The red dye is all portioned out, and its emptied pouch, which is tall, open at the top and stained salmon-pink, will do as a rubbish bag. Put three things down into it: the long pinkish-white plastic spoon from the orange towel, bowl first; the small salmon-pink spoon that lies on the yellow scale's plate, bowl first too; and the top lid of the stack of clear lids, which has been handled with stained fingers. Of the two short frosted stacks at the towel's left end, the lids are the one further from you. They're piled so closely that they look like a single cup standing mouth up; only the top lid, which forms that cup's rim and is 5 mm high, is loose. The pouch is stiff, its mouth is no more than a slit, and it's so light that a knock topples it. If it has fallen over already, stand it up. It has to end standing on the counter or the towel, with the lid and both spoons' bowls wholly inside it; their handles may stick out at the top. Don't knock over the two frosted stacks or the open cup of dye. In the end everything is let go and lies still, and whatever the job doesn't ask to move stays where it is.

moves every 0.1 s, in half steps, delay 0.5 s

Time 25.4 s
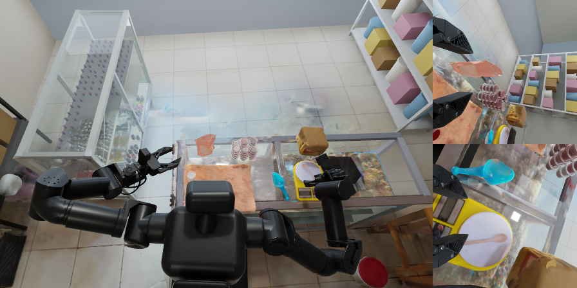C562 R631811366486594530590499543056e618754269 L459775386571537560564500423066e372693304

R502494514
R500498504
hold
hold
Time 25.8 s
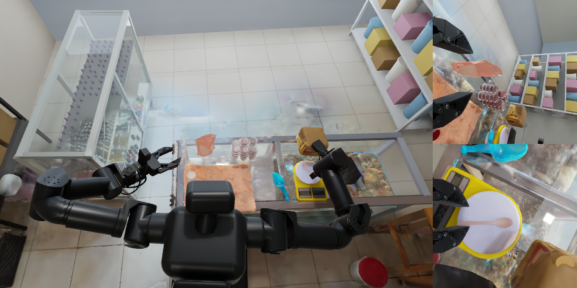C562 R639815372495600507588501548033e627740292 L459775386571537560564500423066e372693304

R500514500
R500524498
R500544496498498500500
R500556496
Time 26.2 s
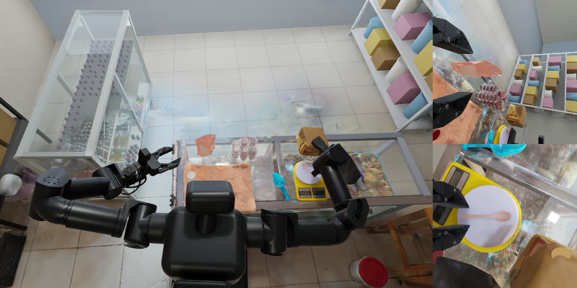C562 R642814375498600503587500549029e626740297 L459775386571537560564500423066e372693304

R498550496
R498538496
R500522498
R500514498
R500508498
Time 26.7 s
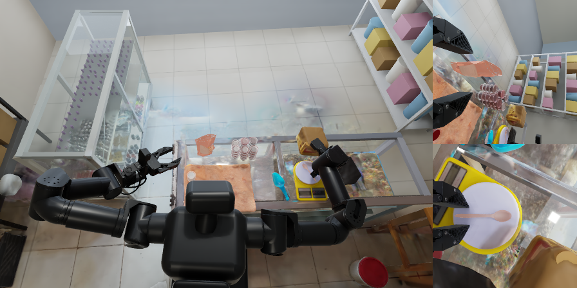C562 R642819375498600504587500549029e625742297 L459775386571537560564500423066e372693304

R500504498
hold
hold
R500502500500498500472
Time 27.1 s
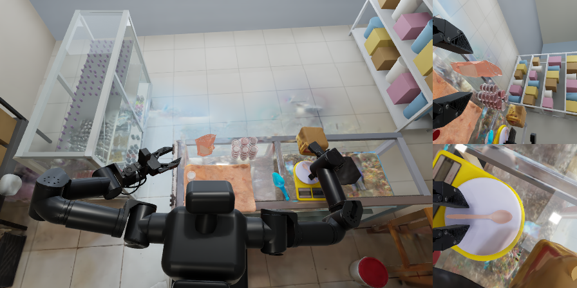C562 R642827375498600503587500549029e624746297 L459775386571537560564500423066e372693304

R500502500500498500472
R500502498500500500481
R500498496500500500495
R500498498500500500495
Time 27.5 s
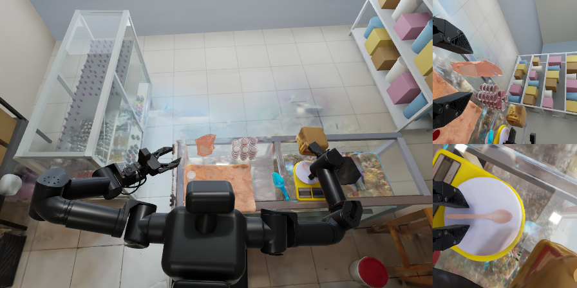C562 R642827375498600503587500549029e623746297 L459775386571537560564500423066e372693304

R498498498500500500495
R500490500
R500480500
R498458502500498498495
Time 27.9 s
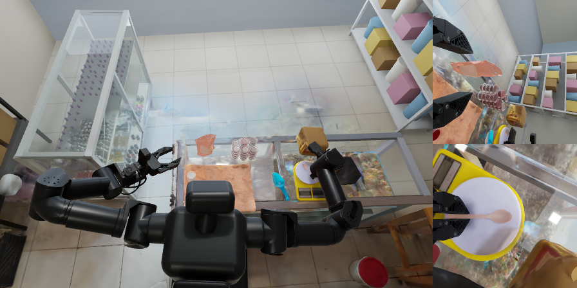C562 R642827375498600503587500550007e624746297 L459775386571537560564500423066e372693304

R494442506502496496495
R472436514510482486495
R448436518514468476495
R424440518516454466495
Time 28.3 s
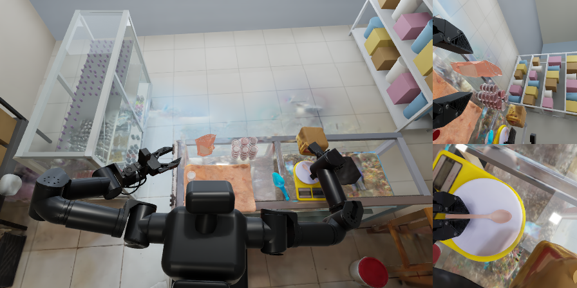C562 R642827374498600503587500550007e624745297 L459775386571537560564500423066e372693304

R414444522520448460495
R404446520520446460495
R402448518520446460495
R400450520520444462495
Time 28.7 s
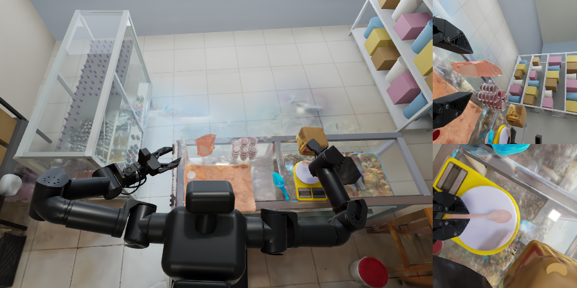C562 R638816376505600507582492557007e626739294 L459775386571537560564500423066e372693304

R400450518518444462495
R402450518518446460495
R400452518518446460495
R394456520518448460495
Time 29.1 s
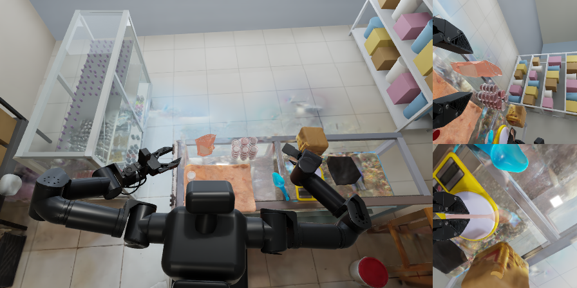C562 R622803381528592528550461577007e628734292 L459775386571537560564500423066e372693304

R394460520518452462495e484548508
R392464524516454464495
R390466524516458464495
R384466526518460464495
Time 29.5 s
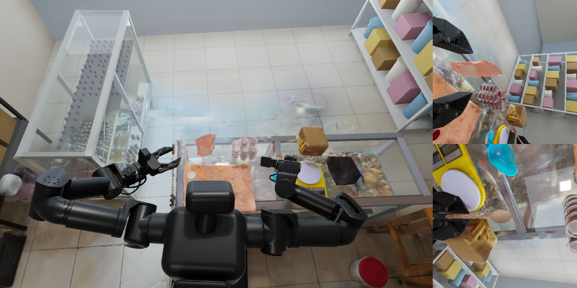C562 R604791387538575554503440580007e627736293 L459775386571537560564500423066e372693304

R380468528516462466495
R378470530516466466495e452570534
R374468535518468466495e444574536
R374472535518470468495
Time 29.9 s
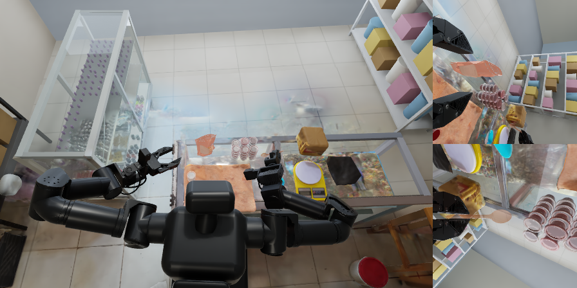C562 R585782392535557574463436567007e625744295 L459775386571537560564500423066e372693304

R372468535518468468495
R370468535518468468495
R372466535520468468495
R370466535518468466495e442520554
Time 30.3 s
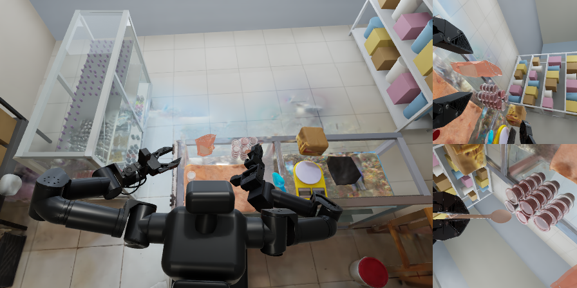C562 R556774398523536590427445541007e616757303 L459775386571537560564500423066e372693304

R372466535518468464495e442514556
R380464536518470468495
R386468536518470470495
R410482534516474474495
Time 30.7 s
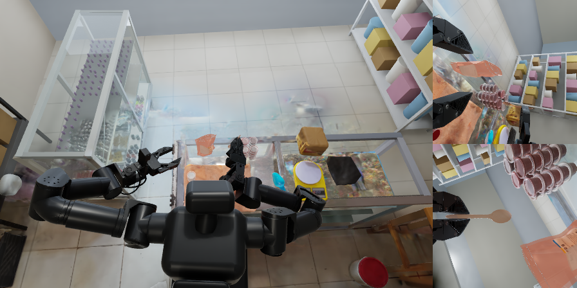C562 R533769404510522597411459519007e606766312 L459775386571537560564500423066e372693304

R436494534512480478495
R464502526508486484495
R480498518506492490495
R494500510502498496495
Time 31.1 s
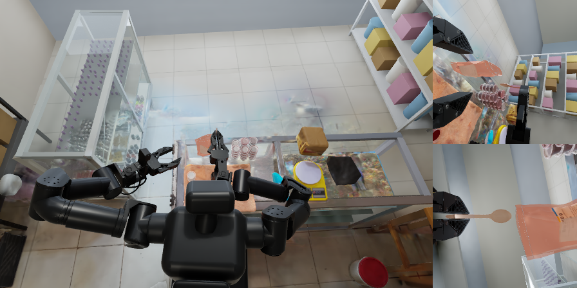C562 R506764411490510599402482492007e595768324 L459775386571537560564500423066e372693304

R498498504
hold
hold
hold
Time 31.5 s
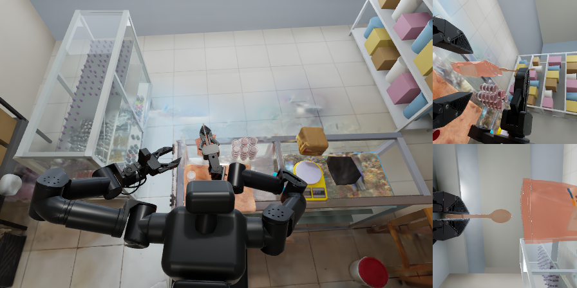C562 R490762417474504597403499474007e590765331 L459775386571537560564500423066e372693304

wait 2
R502506502
R502516502
R502536500
R502554500
R502566500
R502568500
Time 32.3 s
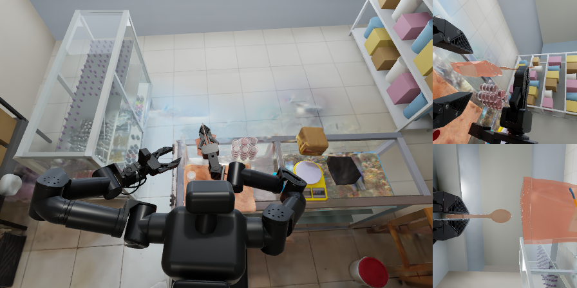C562 R490762417474504596404500474007e589764332 L459775386571537560564500423066e372693304

R500562498
R500554498
R500536498
R500524498
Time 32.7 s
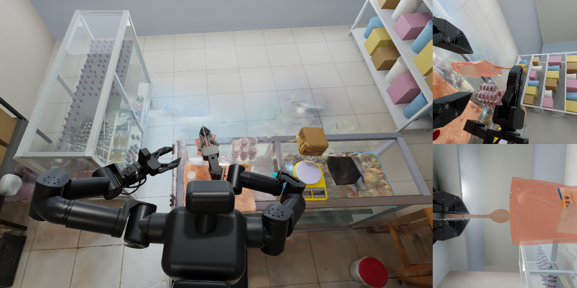C562 R490768418474503596404500474007e589766330 L459775386571537560564500423066e372693304

R500510500
R500506500
hold
hold
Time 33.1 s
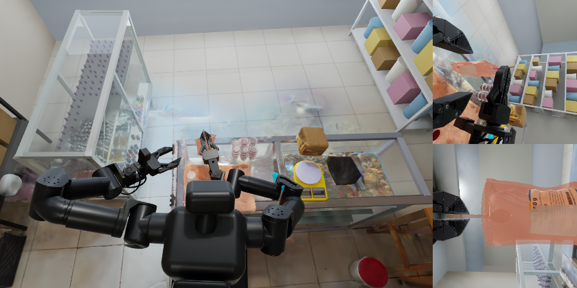C562 R490780418474503596403501474007e588770327 L459775386571537560564500423066e372693304

hold
hold
R500500498502500500515
R500500498502500500515
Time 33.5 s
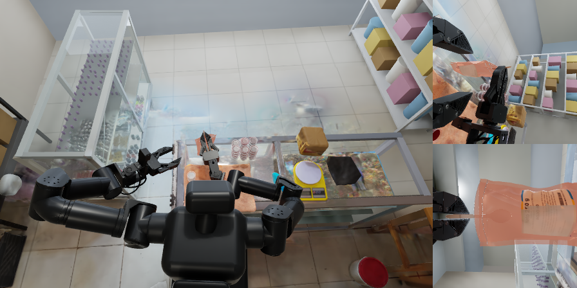C562 R490782418474504596403501474007e588771326 L459775386571537560564500423066e372693304

R500502500500498500512
R500500500500500500505
R506496490
R504492476
R512488450
R520484432500498500500
R534480430500496502523
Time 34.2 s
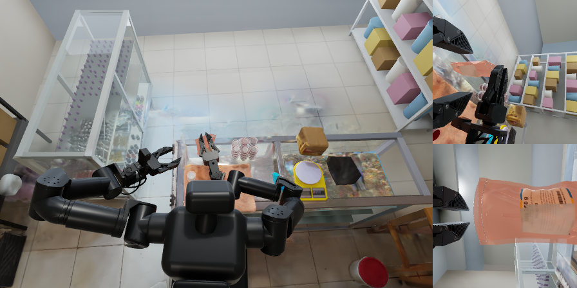C562 R490782418473503596404501473019e588771326 L459775386571537560564500423066e372693304

R548476434500498502523
R554476444498500500535
R548478448498498500525
R536484464500498500522
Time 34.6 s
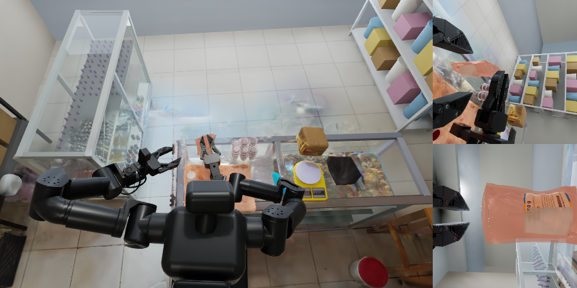C562 R492780412474503597403501474020e591770324 L459775386571537560564500423066e372693304

R522492478500500500512
R508494490500500500506
R502496494
hold
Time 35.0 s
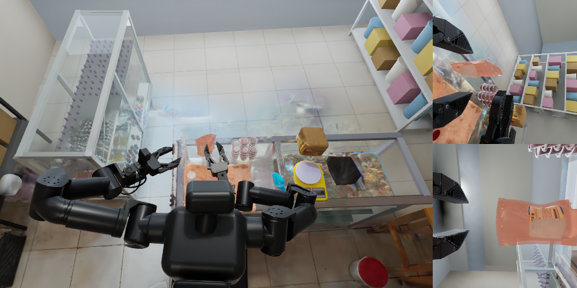C562 R502775399473503596404500473051e602766317 L459775386571537560564500423066e372693304

hold
hold
hold
hold
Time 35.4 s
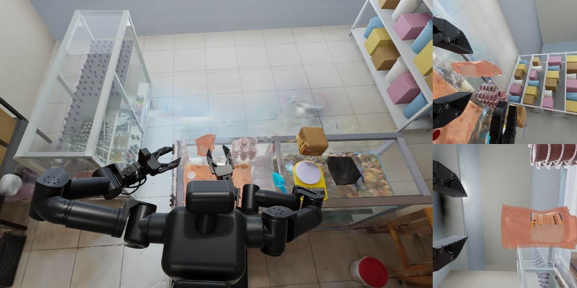C562 R506774396473503596404500473067e607764314 L459775386571537560564500423066e372693304

hold
hold
hold
hold
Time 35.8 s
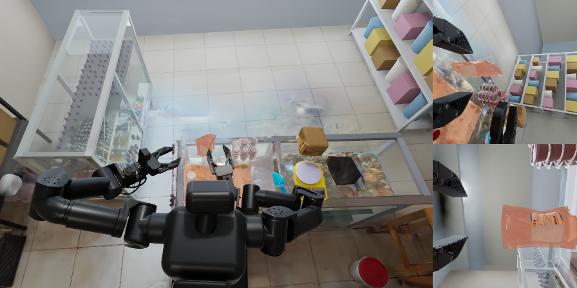C562 R506773395473503596404500473067e607763314 L459775386571537560564500423066e372693304

hold
hold
hold
hold
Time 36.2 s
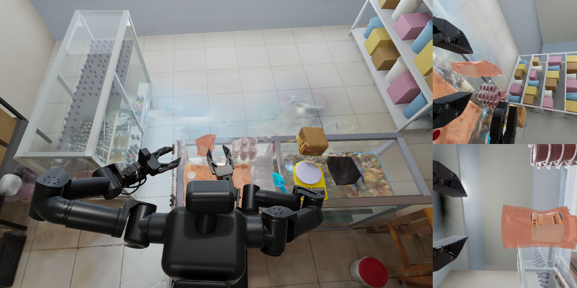C562 R506773395473503596404500473067e607763314 L459775386571537560564500423066e372693304

done
